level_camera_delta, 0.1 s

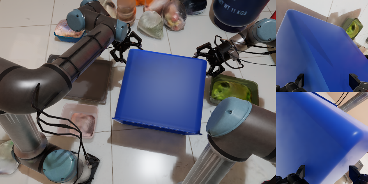R 265 730 491, -80 54 -27, -58 -59 55, 88. L 2 731 538, 66 54 -53, 74 -58 33, 88. Camera 1016, 1 89 45, 100 -1 0

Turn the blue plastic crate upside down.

R497461496522500496499 L503462495521500495500
